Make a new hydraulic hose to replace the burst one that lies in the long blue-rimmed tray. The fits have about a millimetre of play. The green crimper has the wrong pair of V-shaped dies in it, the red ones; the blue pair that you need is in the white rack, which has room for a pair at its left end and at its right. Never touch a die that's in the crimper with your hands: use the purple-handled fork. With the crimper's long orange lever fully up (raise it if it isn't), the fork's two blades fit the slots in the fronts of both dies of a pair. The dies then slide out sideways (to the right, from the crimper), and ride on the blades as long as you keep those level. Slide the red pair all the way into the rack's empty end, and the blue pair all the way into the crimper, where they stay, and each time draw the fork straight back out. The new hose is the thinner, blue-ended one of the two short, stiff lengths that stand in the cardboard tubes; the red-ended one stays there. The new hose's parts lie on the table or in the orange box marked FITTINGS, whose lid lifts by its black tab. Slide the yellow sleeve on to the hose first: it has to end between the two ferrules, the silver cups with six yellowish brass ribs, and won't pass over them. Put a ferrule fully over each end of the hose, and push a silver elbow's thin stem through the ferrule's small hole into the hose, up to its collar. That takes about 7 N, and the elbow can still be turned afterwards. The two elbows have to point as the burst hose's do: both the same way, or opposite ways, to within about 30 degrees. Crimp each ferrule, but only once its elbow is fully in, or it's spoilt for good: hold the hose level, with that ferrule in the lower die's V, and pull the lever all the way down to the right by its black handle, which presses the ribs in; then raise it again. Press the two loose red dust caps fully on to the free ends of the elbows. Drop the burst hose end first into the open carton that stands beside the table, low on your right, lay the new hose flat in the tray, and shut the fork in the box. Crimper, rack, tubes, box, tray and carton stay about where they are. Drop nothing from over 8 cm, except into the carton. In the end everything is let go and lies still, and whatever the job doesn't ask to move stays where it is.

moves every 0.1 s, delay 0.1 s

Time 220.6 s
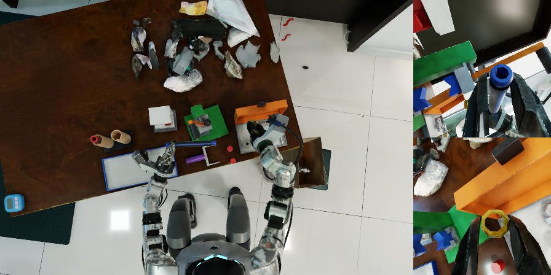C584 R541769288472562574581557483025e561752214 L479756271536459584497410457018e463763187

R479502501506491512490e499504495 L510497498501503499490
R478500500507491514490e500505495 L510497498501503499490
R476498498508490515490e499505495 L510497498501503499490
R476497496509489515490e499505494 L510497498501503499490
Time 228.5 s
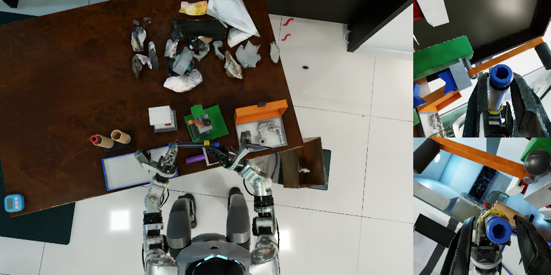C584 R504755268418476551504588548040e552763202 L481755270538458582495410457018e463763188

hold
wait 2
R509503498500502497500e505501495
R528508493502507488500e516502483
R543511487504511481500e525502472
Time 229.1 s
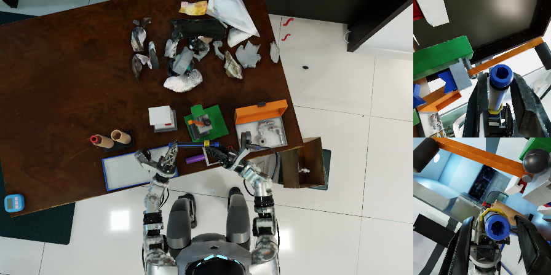C584 R507757267418480554509588547040e554763200 L481755270538458582495410457018e463763188

R538506487505509481500e523500475
R520500493504505489500e512499487
R507497499502502496500
R503499500
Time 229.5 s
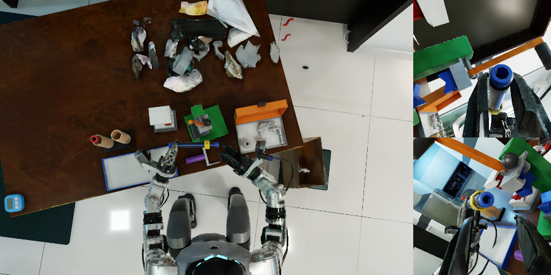C584 R516759264420490559526583550040e560764194 L481755270538458582495410457018e463763188

R503500500
R503500500
R503501500
R503501501
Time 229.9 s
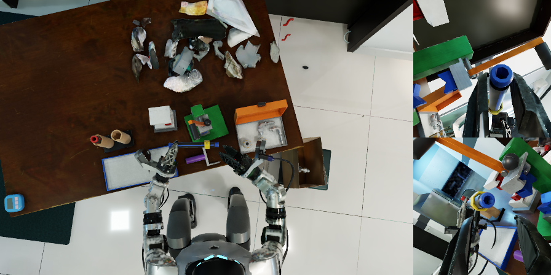C584 R516759264420490559527582550040e560764194 L481755270538458582495410457018e463763188

R503501500
R503501500
R503501500
R503501501
R503501501
R502501500
R502501500
R504505501499502497500e501500499
R511515504499506491500e503500495
R522530507499512481500e505500490
R535541509501518471500e508500484
R546545508502521464500e509499480
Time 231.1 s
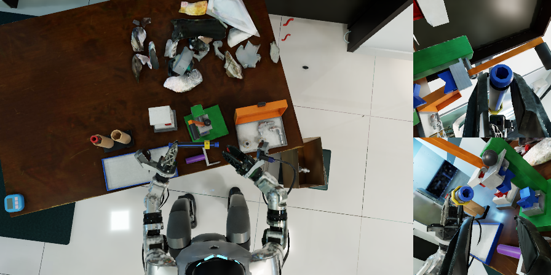C584 R521766265425502566542578545040e561764191 L481755270538458582495410457018e463763188

R555543505504522459500e510498478
R560535502506522457500e509497477
R561523499509520456500e509496477
R556511497510516459500e508495479
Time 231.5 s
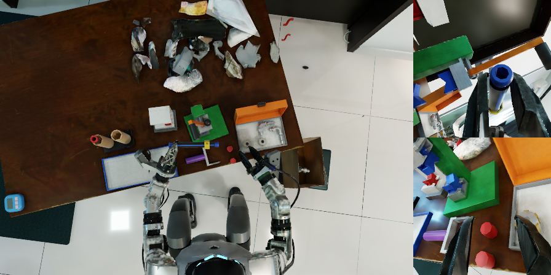C584 R540781266452530583583547531040e564763183 L481755270538458582495410457018e463763188

R547502496510512464500e507495482
R536497496509509472500e506495486
R524495497507506481500e504496490
R513496498504503490500e502498495
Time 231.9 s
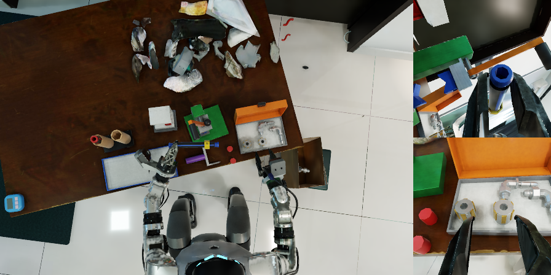C584 R556783265479534592598506521040e566761177 L481755270538458582495410457018e463763188

R506498499501501495500
R504500499
R504500499
R504500499
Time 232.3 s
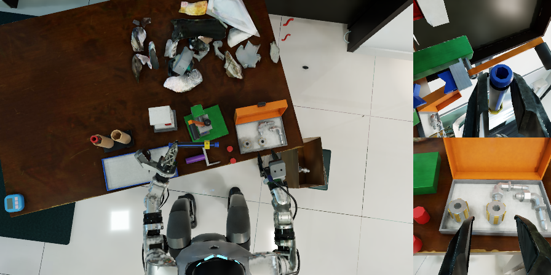C584 R556783264479534592598503521040e567761177 L481755270538458582495410457018e463763188

R504500499
R504500499
R504500499
R504500499
R504501499
R504501499
R504501499
R504501499
R504501499
R503500500
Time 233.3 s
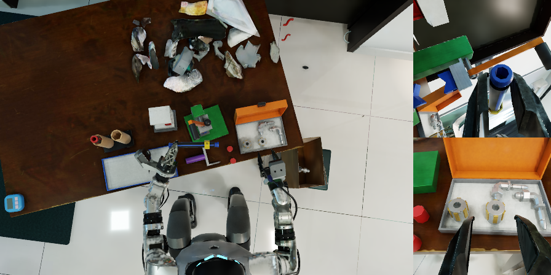C584 R556783264480534592598502521040e567761177 L481755270538458582495410457018e463763188

hold
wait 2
R501506503
R500511506
R499514508
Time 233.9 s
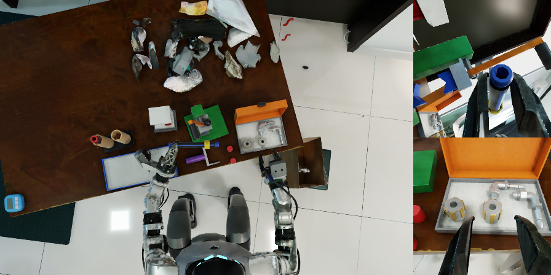C584 R558784265482534592598501519040e567761177 L481755270538458582495410457018e463763188

R497514507
R497513506
R497512506
R497510505
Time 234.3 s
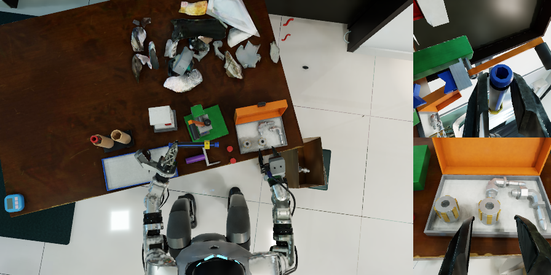C584 R558788268482534592598501519040e565762180 L481755270538458582495410457018e463763188

R496508506
R496507506
R495506507
R495506506
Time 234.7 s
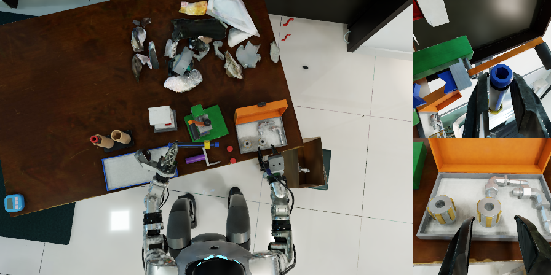C584 R558791270482534592598501519040e564763183 L481755270538458582495410457018e463763188

R495505505
R496504504
R496503504
R495503505
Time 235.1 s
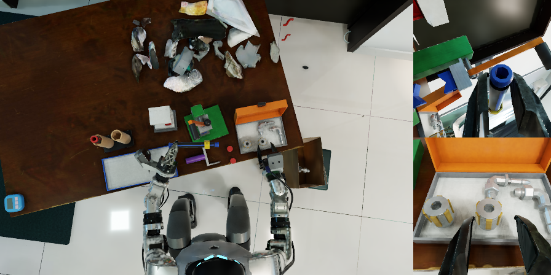C584 R557792271482534592598501519040e564763185 L481755270538458582495410457018e463763188

R495502505
R495502504
R495502503
R495502503
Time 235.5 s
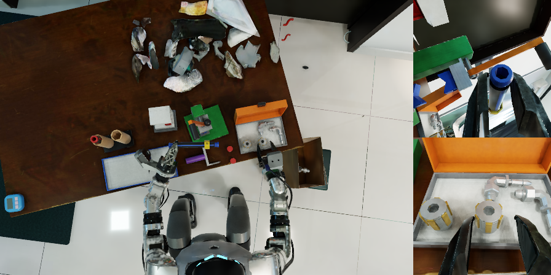C584 R557793273482535592598501519040e563763186 L481755270538458582495410457018e463763188

R495502504
R495502504
R495502504
R495502504
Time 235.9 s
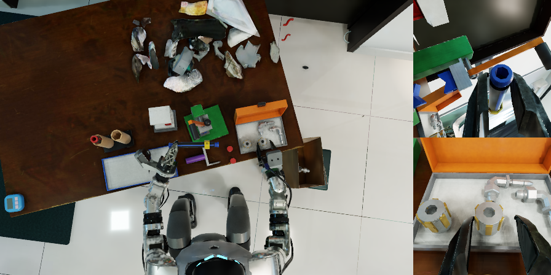C584 R557794273482535592598501519040e563763187 L481755270538458582495410457018e463763188

R495502504
R495502504
R495502503
R495501502
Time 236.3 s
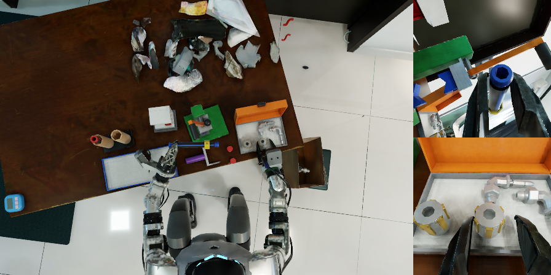C584 R557795275482535592598501518040e562763188 L481755270538458582495410457018e463763188

R495500502
R495499502
R495500501
R495500501
R495500501
R495500501
R495499501
R495499501
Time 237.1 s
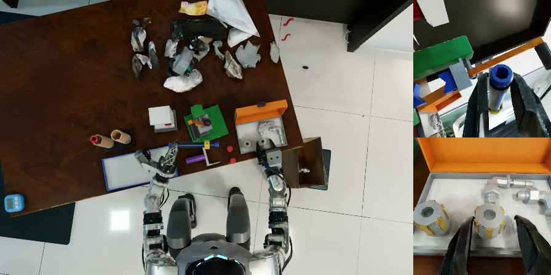C584 R557795275482534592598501519040e562763189 L481755270538458582495410457018e463763188

R496499501
R497499501
R497499501
R497499501
R498499501
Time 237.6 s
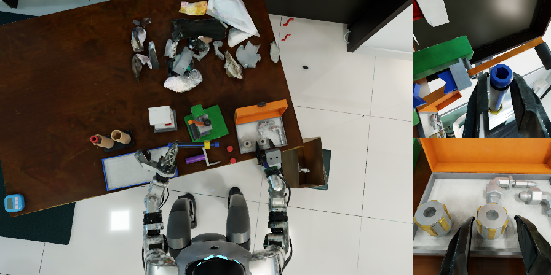C584 R556795275481534592598501519040e562764189 L481755270538458582495410457018e463763188

R498499501
R498499501
R498499501
R498499501
hold
R499500500500500500494
R499500500500500500494
R500500500500500500487
R500500500500500500487
R500500500500500500487
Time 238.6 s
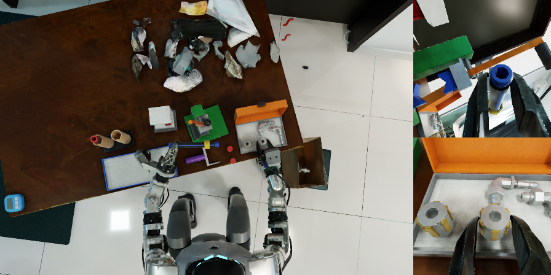C584 R556795275481535592598501520028e562764189 L481755270538458582495410457018e463763188

R500500500500500500487
R500499500501500500494
R500498500501500502494e501500500
R500494499501499508494e504499499
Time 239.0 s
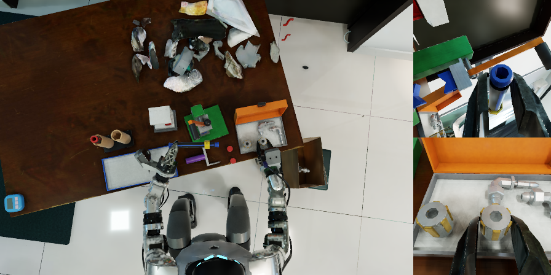C584 R555794275481534592598501520028e562763189 L481755270538458582495410457018e463763188

R500489498501498515504e507497498
R500482497502498522500e510496496
R501477497503498524500e511495496
R501476497504498522500e510495496
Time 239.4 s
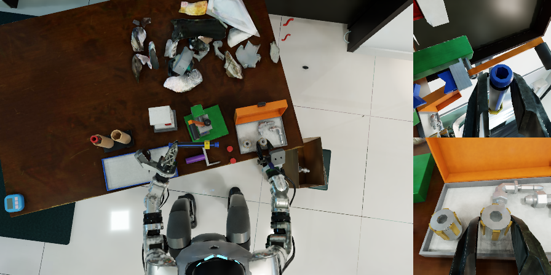C584 R555791274473529592596517523028e564763188 L481755270538458582495410457018e463763188

R502481498504498516500e507497497
R502489499502499509500e503498498
R503494500501501504500
R504497500
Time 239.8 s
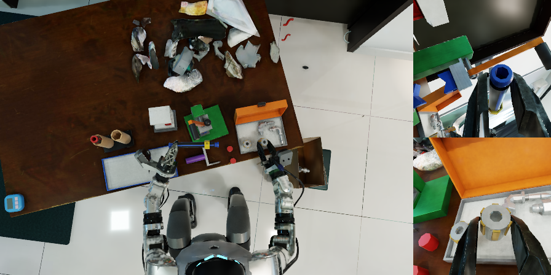C584 R554786274466522591591533526028e566762188 L481755270538458582495410457018e463763188

R504497500
R504498500
R504499500
R504499500
R504499500
R504499500
R504499500
R504499500
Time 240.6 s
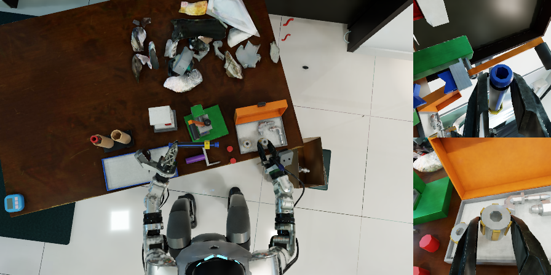C584 R554785274466521592591533526028e566762188 L481755270538458582495410457018e463763188

R502499500
hold
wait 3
R498498500501499502500e500500500
R489493500503497506500e499501501
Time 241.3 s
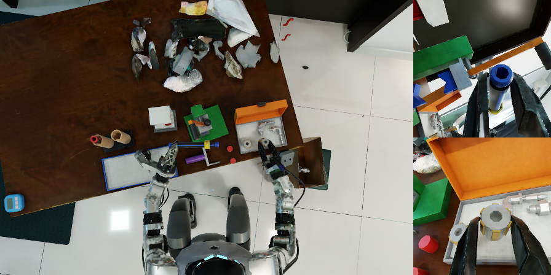C584 R555785274467521592591534525028e566762187 L481755270538458582495410457018e463763188

R478486501505495513500e497502501
R466479500506493520500e495503502
R457471500508492526500e493503503
R454465498509491531500e492504503
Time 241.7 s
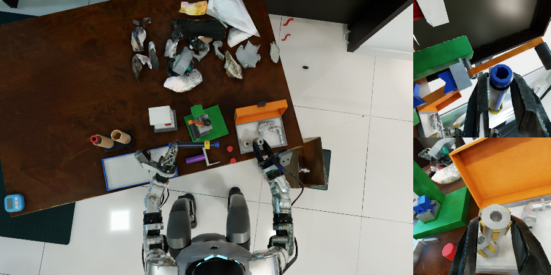C584 R546779274458507591580550533028e565762188 L481755270538458582495410457018e463763188

R454462496509491535500e491504504
R458461493507491537500e490504503
R463462492506492537500e490504503
R468464492504493537500e490504503
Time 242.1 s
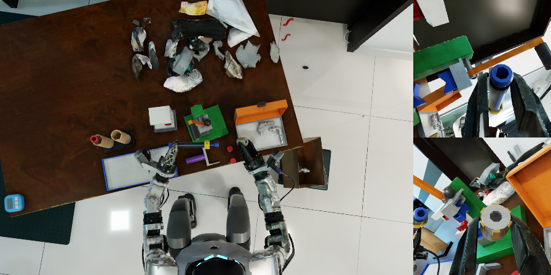C584 R533768272453483587554572543028e562763189 L481755270538458582495410457018e463763188

R473469493502494535500e491503503
R478475493500494532500e492503503
R483482494499495526500e493502502
R487487495499496520500e494502502
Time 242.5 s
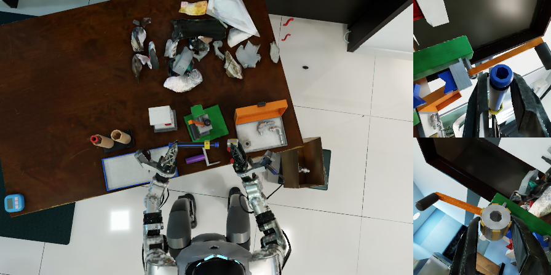C584 R525758270459464584519586547028e559764189 L481755270538458582495410457018e463763188

R490491496500497513500e496501501
R493494497500498507500e497501501
R494496498501498503500
R494497498
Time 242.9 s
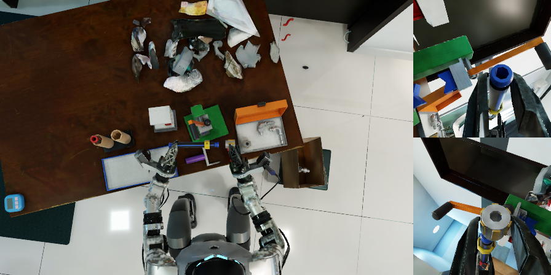C584 R523755269464459584505589545028e558765190 L481755270538458582495410457018e463763188

R495499499
R495499499
R495499499
R495499499
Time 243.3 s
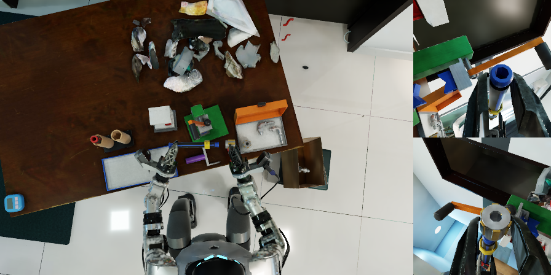C584 R523755269464459584504589546028e558765190 L481755270538458582495410457018e463763188

R494499499
R494499499
R495499499
R495500499
R495500499
R495499499
R495499499
R495499499
R495499499
R495499499
R495499499
R495499499
R495500499
R497500499
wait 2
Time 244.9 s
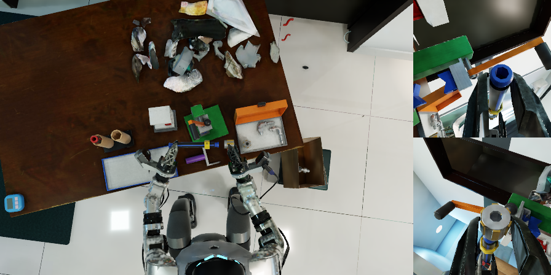C584 R522755269464458583503589546028e558765190 L481755270538458582495410457018e463763188

hold
R497500499
R496499499
R495499500
R495499500
R494499500
R495499500e491503497
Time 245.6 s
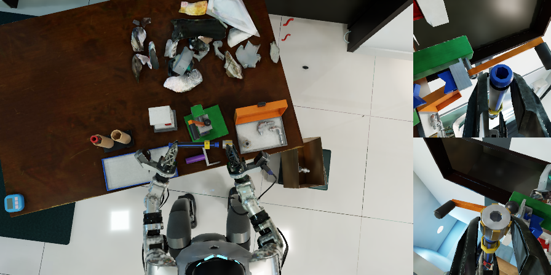C584 R521754269464458583503589546028e557765190 L481755270538458582495410457018e463763188

R495499500e490503497
R496500500
R495501500
R492502500
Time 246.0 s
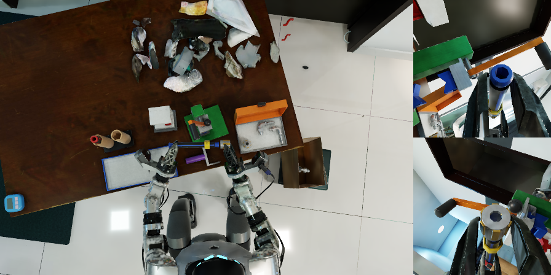C584 R519754269464457583502589546028e554766189 L481755270538458582495410457018e463763188

R493502500
R492501499
R492501499
R492501500
